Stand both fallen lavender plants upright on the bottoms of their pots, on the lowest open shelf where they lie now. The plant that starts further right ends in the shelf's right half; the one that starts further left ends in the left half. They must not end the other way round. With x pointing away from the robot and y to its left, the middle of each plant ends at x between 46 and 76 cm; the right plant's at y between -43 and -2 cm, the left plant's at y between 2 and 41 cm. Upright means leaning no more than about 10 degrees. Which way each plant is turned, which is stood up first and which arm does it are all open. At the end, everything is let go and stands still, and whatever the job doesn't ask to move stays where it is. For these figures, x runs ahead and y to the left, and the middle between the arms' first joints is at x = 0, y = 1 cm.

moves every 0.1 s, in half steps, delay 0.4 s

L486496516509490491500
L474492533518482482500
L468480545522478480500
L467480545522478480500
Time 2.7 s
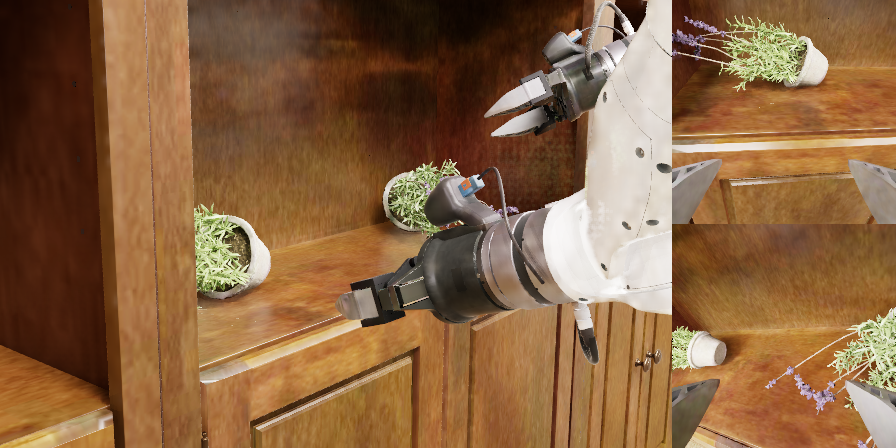C511 R556527548410542510527538589087e689450539 L511558445436535569572495569086e551473340

L469478546523480480500
L468480543522478480500
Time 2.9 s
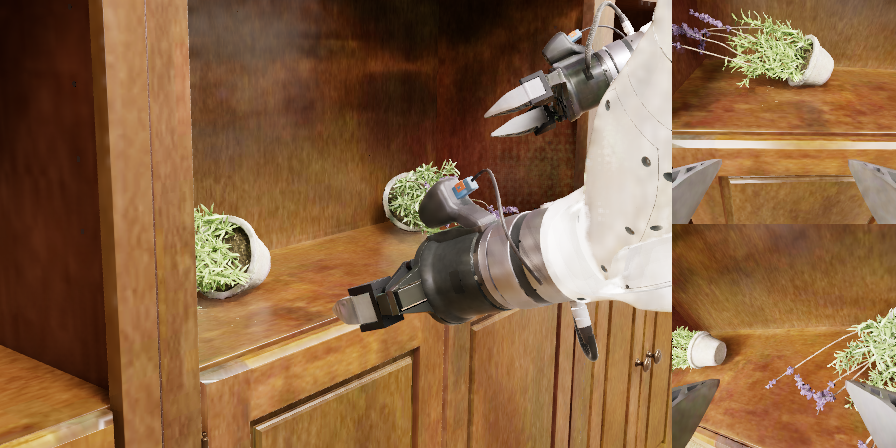C511 R556527548410542510527538589087e689450539 L509558446435536567568489572086e553476339

L468478545522478482500
L470480544522478480500
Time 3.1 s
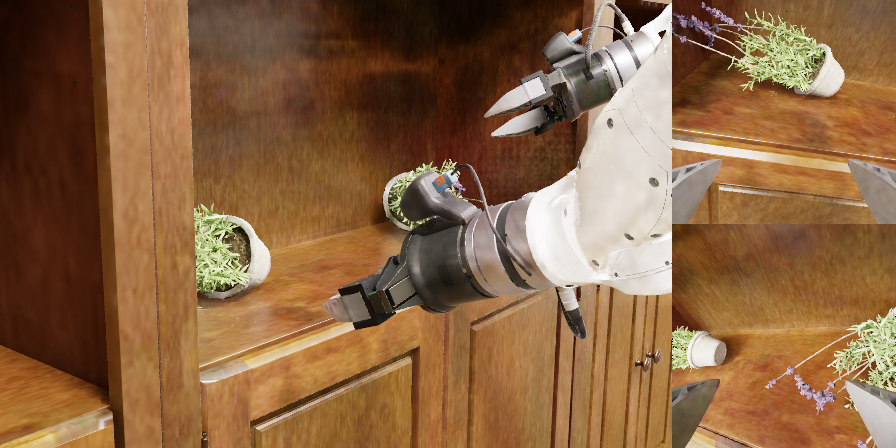C511 R556527548410542510527538589087e689450539 L506557450432536564560479577086e557482339

L469486542521478479500
L469484542522478480500
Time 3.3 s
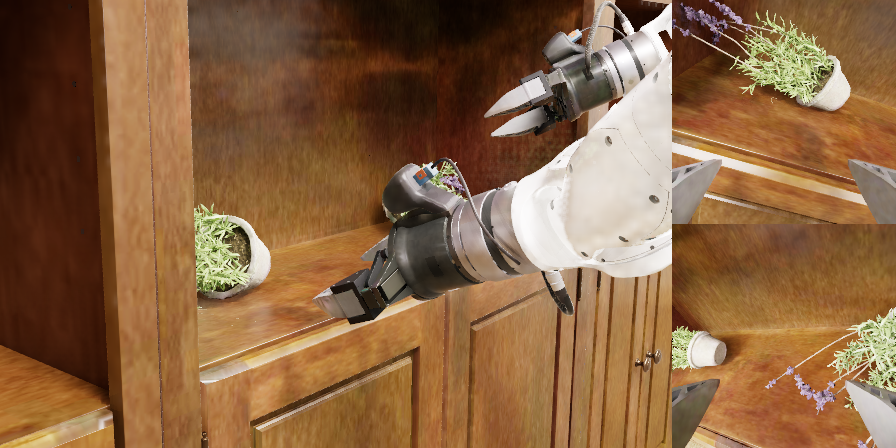C511 R556527548410542510527538589087e689450539 L504556453431537562554471579086e560487339

L469486540522478480500
L469488540521478479500
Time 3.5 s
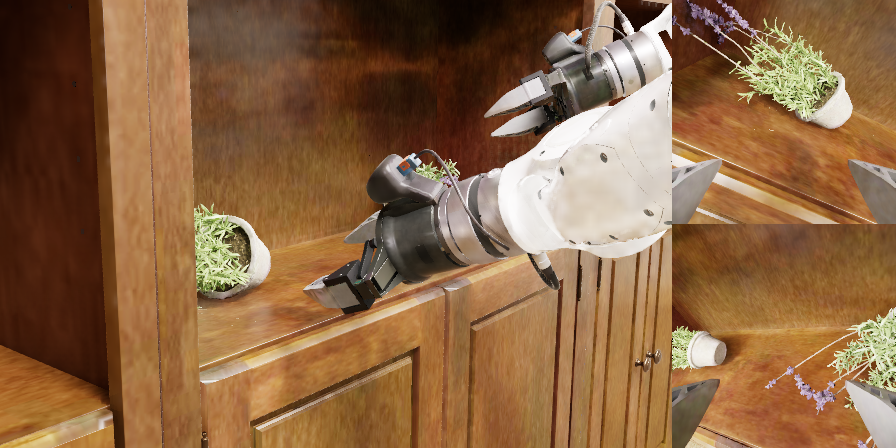C511 R556527548410542510527538589087e689450539 L500554459428537558543458580086e564497342

L469490540519478480500
L469490540520480481500
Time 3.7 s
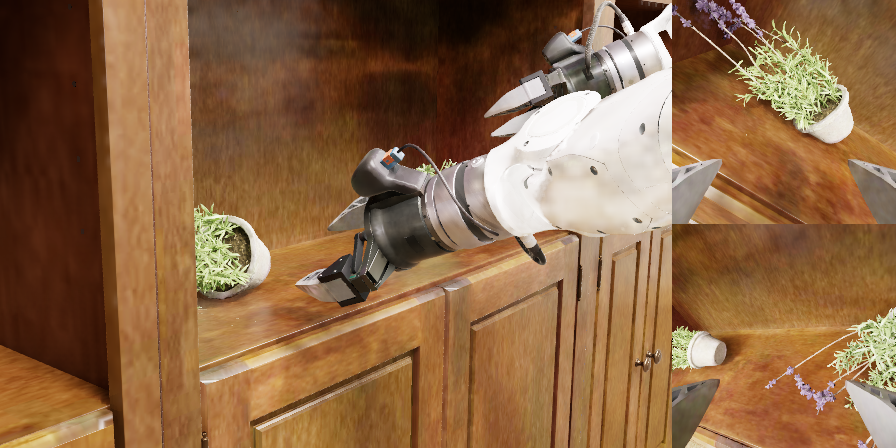C511 R556527548410542510527538589087e689450539 L496552463426539555533449580086e566504346

L467492541521480479500
L466492539521478479500
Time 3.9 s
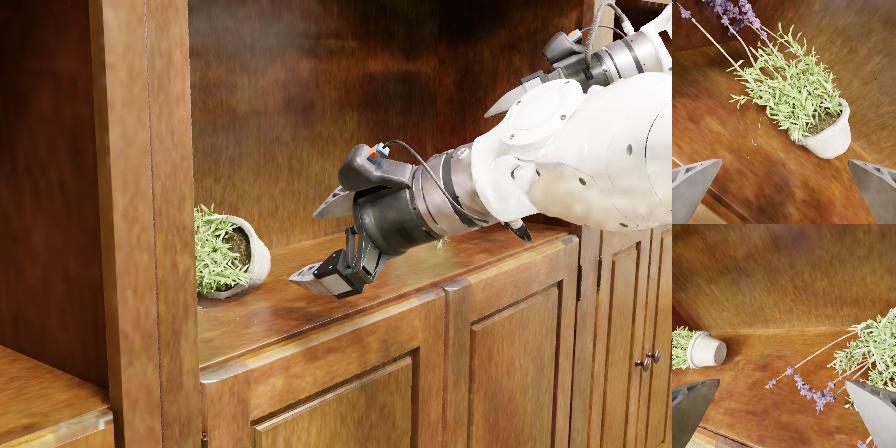C511 R556527548410542510527538589087e689450539 L493551467424540552522441578086e567511351

L464490536518478482500
L469496528515482486500
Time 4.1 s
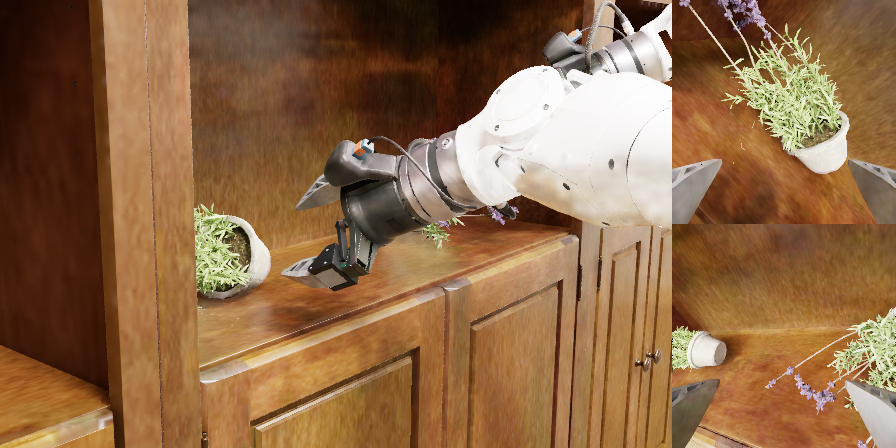C511 R556527548410542510527538589087e689450539 L491550470424542549513436575086e567515356

L475498521513486487500
L485500510507492492500
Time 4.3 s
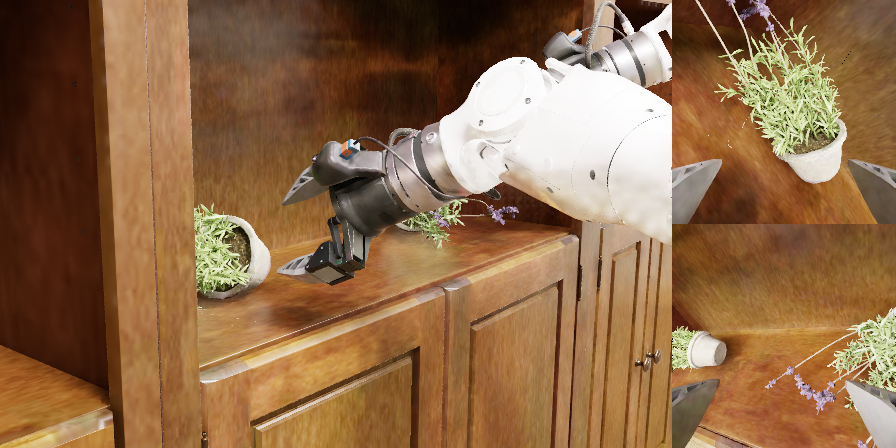C511 R556527548410542510527538589087e689450539 L487549476424545546500428570086e567521365

L486498507504492496500
L487500509506492495500
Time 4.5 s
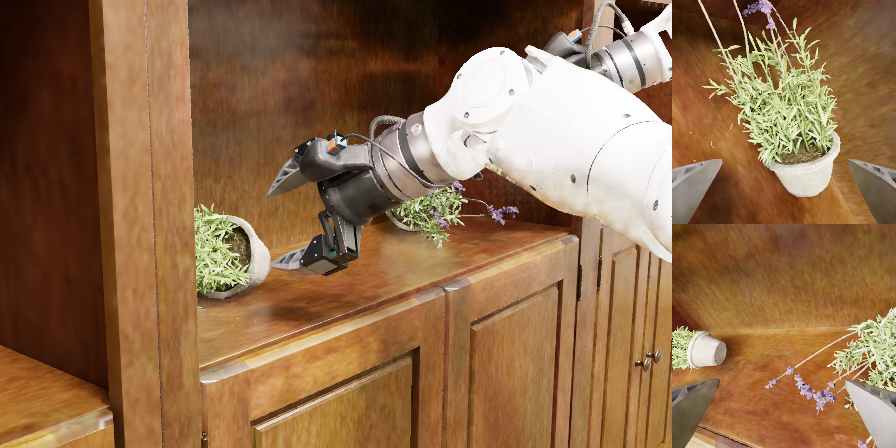C511 R556527548410542510527538589087e689450539 L484548479423547544490424565086e567524372

L487498513506494495500
L487500509506494495500
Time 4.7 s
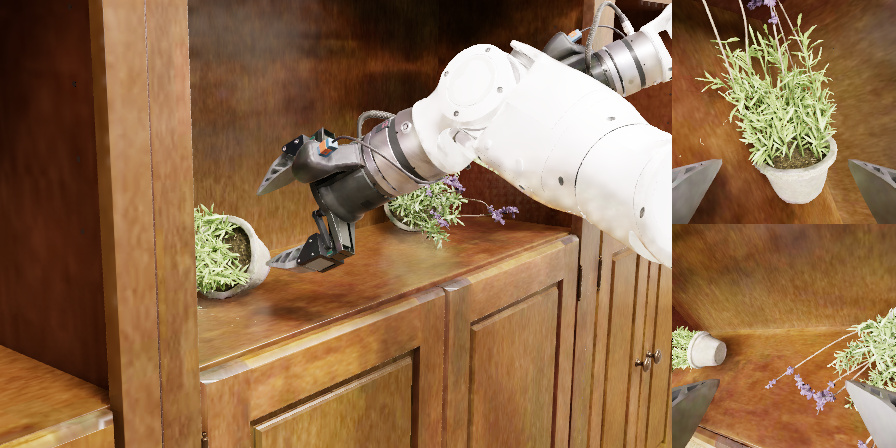C511 R556527548410542510527538589087e689450539 L482548481424548543485422561086e567526376

L488500508506494495500
L488500508504494494500
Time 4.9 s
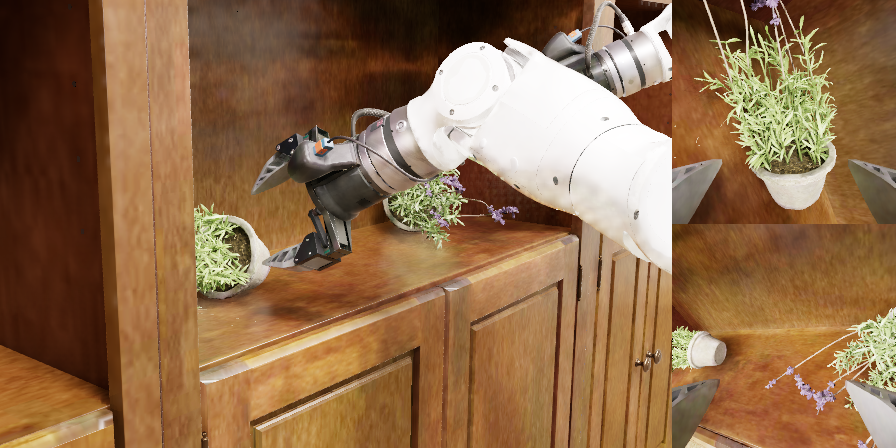C511 R556527548410542510527538589087e689450539 L481548482423549541482421559086e567527378

L488500508504494494500
L491498504505496497500
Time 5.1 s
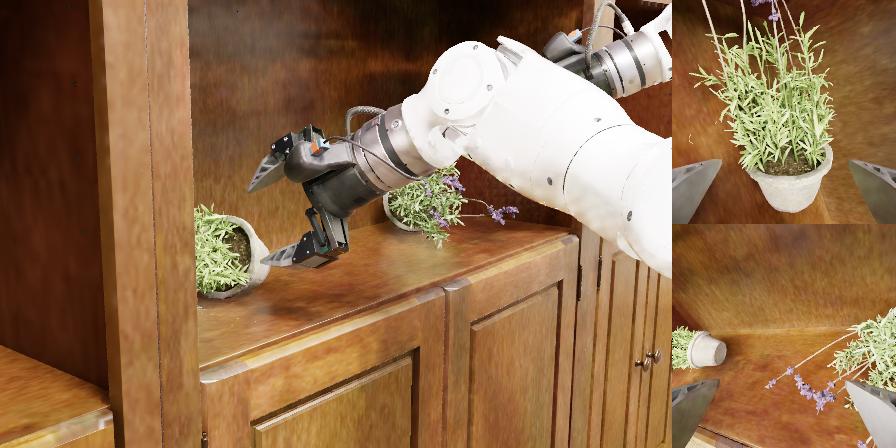C511 R556527548410542510527538589087e689450539 L480548484423550541479420557086e566527380

L496500500
hold
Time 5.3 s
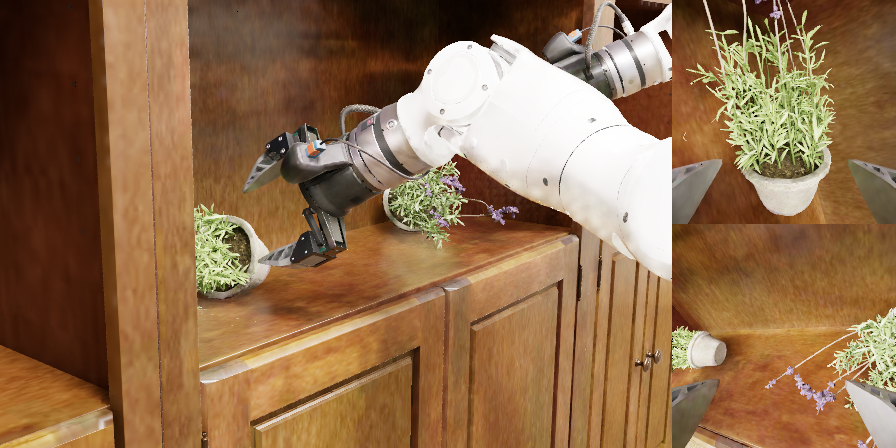C511 R556527548410542510527538589087e689450539 L479549484424550541477420555086e566528382

hold
hold
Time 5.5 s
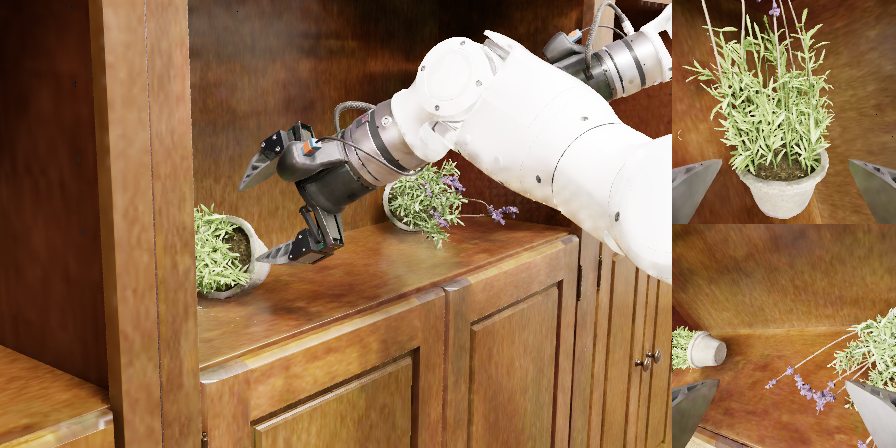C511 R556527548410542510527538589087e689450539 L478548485424551540474420553086e566528384

L486514507499498498467
L471526514499498498467
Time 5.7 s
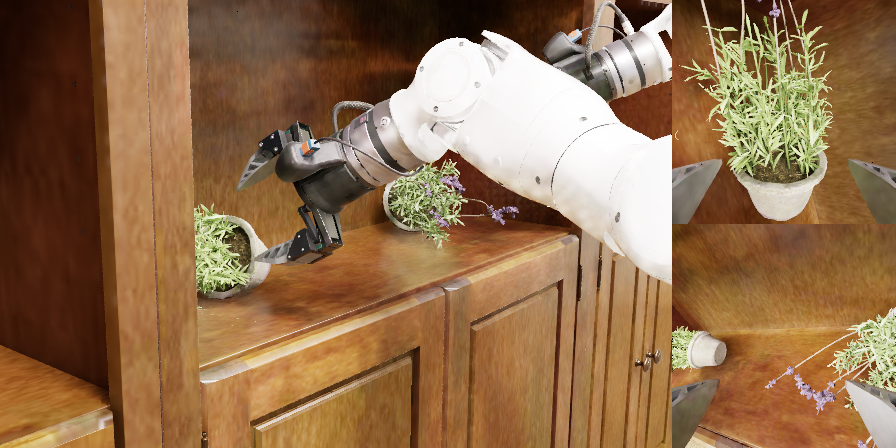C511 R556527548410542510527538589087e689450539 L477548485424551540474419553086e566528384

L460532522498498501480
L458536523
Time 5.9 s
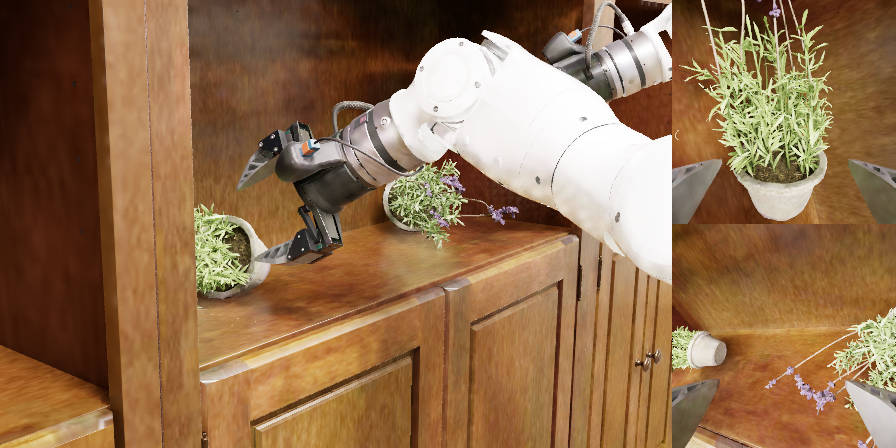C511 R556527548410542510527538589087e689450539 L477548485424551540474419553086e566528385

L476522514
L477518512
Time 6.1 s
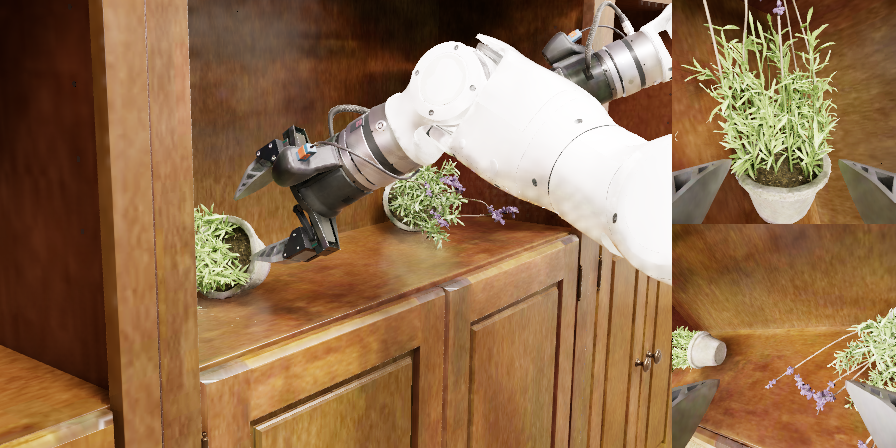C511 R556527548410542510527538589087e689450539 L477549486424551539473419553073e566528385

L473518518
L472522516
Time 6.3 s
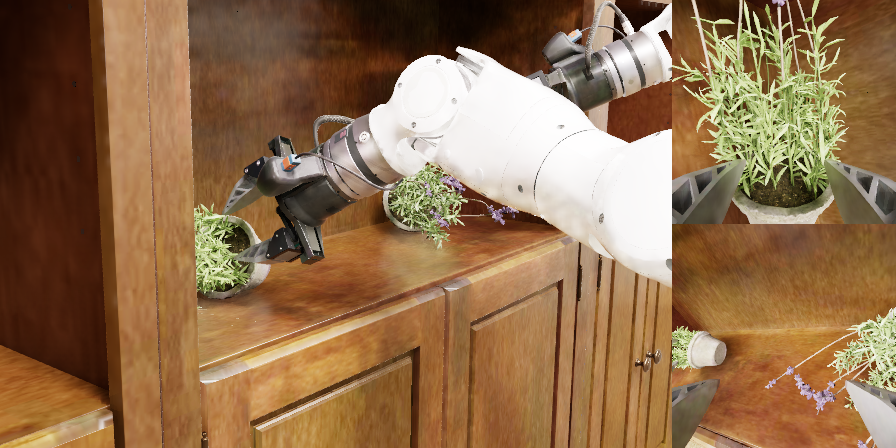C511 R556527548410542510527538589087e689450539 L471553488423551539472419552053e564528389

L485516510
L488510508499500498494
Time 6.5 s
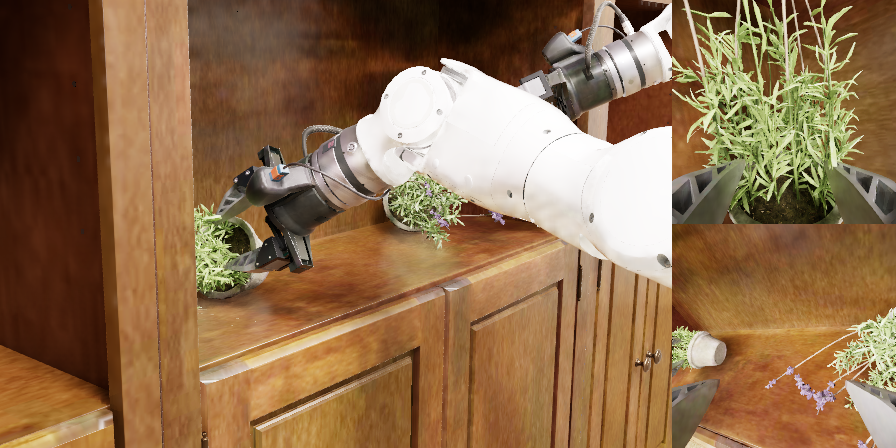C511 R556527548410542510527538589087e689450539 L469555489423551538472420553053e563528391

L487508511500500500494
L487506509
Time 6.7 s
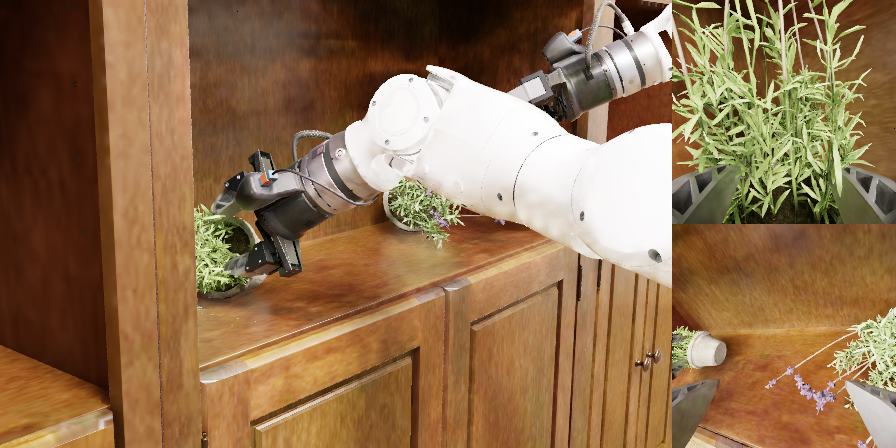C511 R556527548410542510527538589087e689450539 L466557491423551538472419552053e562528393

L490510507
L491506509
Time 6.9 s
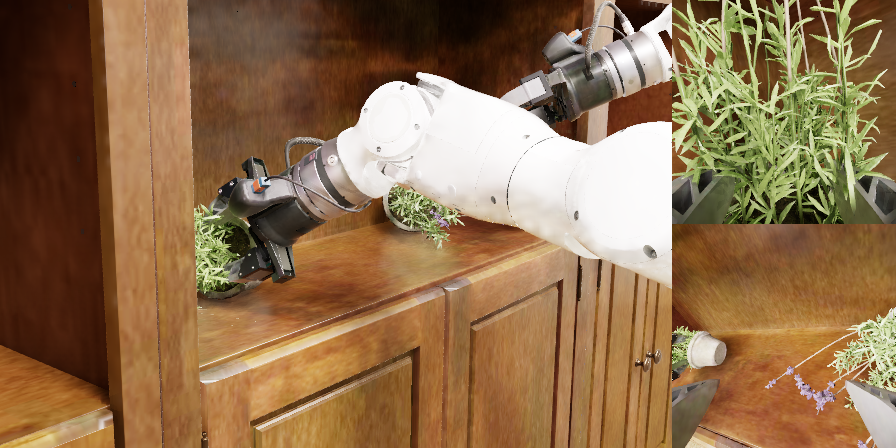C511 R556527548410542510527538589087e689450539 L464559492423552538472420553052e561528395

L491506509
L490506507
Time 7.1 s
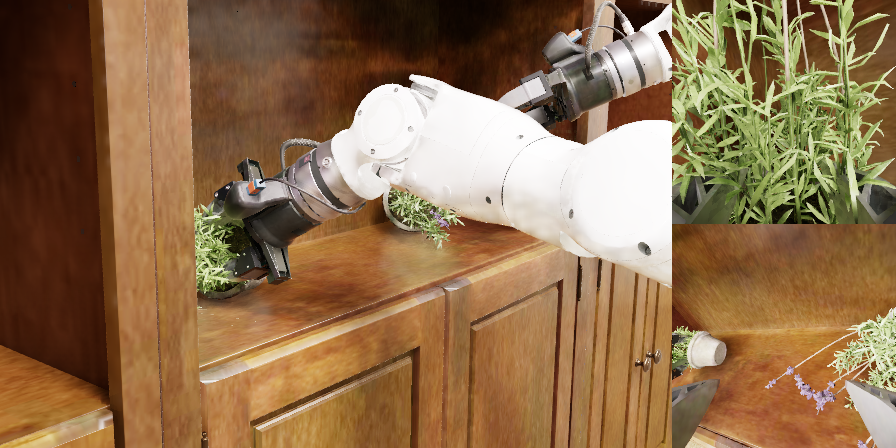C511 R556527548410542510527538589087e689450539 L463559492423552538472420552048e561527396

L492506506
L496502506500500500460
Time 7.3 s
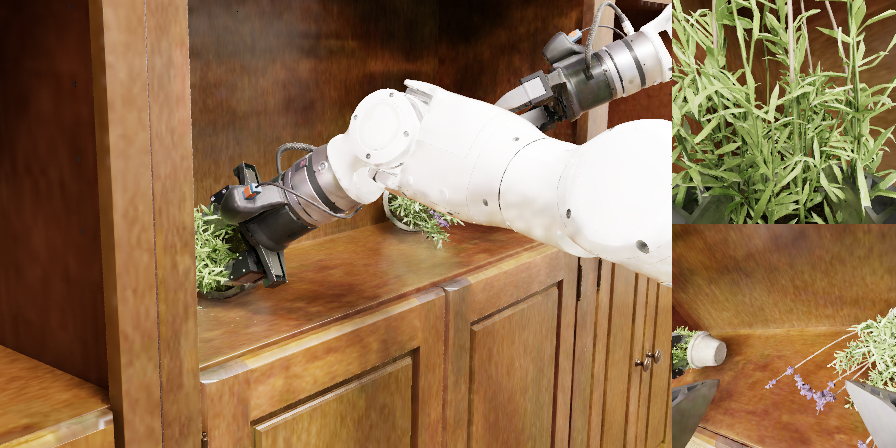C511 R556527548410542510527538589087e689450539 L462560493423551538472420552048e561527396

L500498504500500500460
L501498502500500500466
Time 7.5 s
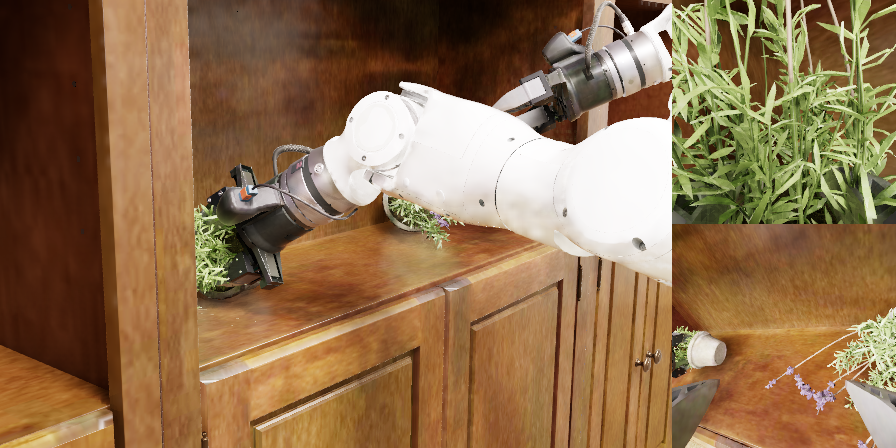C511 R556527548410542510527538589087e689450539 L461561493423551538472420552048e560527397

L503500501500500500478
L501500502500500500478
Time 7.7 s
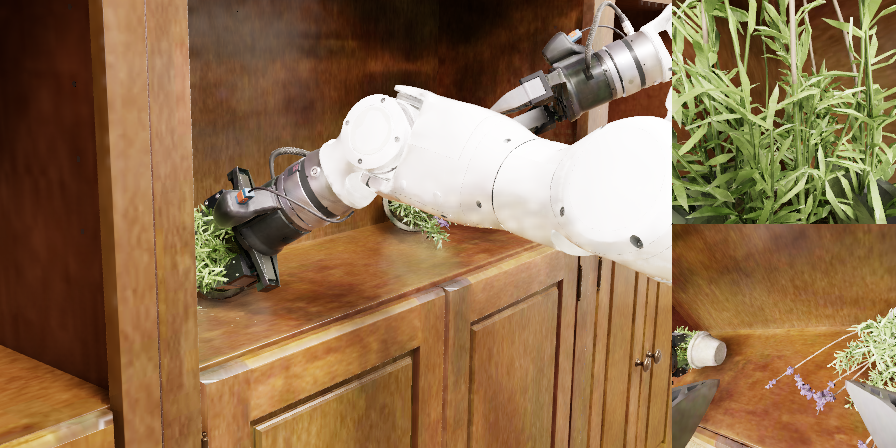C511 R556527548410542510527538589087e689450539 L460562494423552538472420552041e560527398

L501500502500502500478
hold
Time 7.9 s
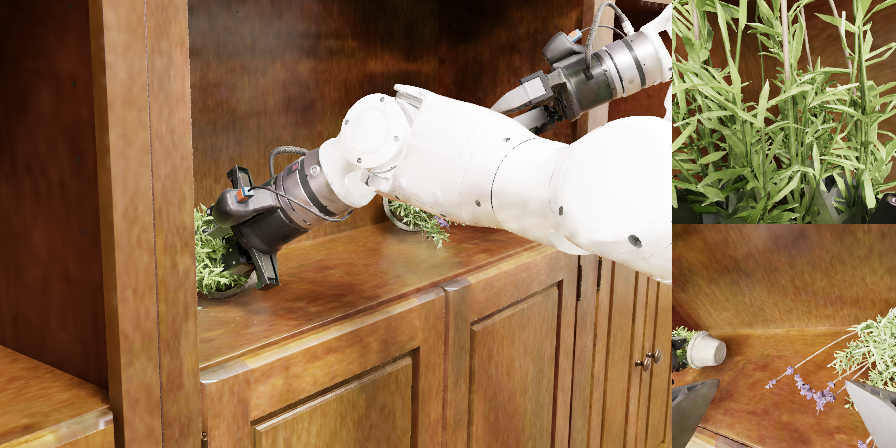C511 R556527548410542510527538589087e689450539 L460562494423551538472419552022e560527398

hold
hold
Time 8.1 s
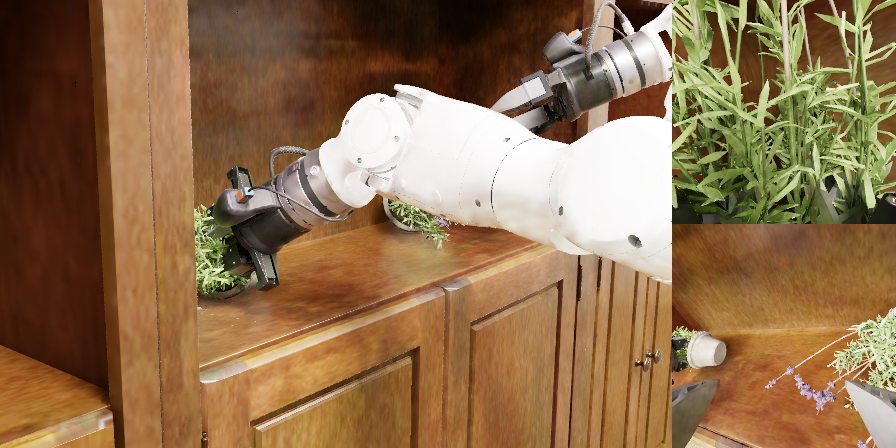C511 R556527548410542510527538589087e689450539 L460562494423551538472420552022e560527398

hold
L500472500488504508490
L498442496478506518490
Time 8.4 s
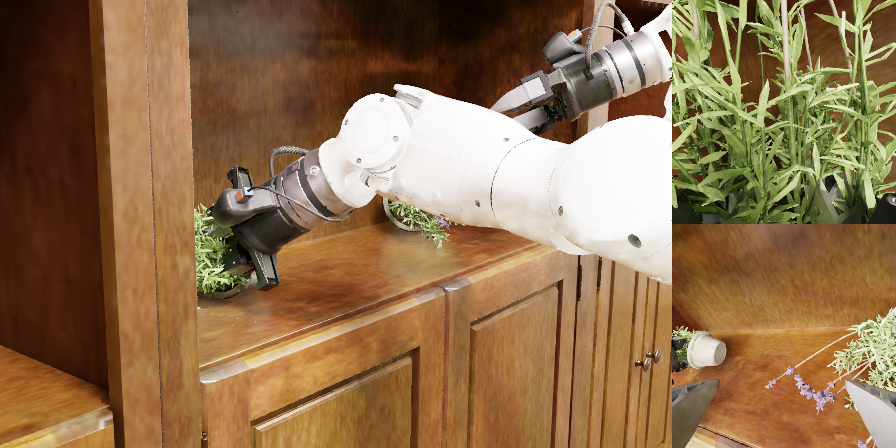C511 R556527548410542510527538589087e689450539 L460562494423551538472420552022e560527398

L496432500474508524490
L495438503475510526490
L496458497472510525490
L496466496472510525490
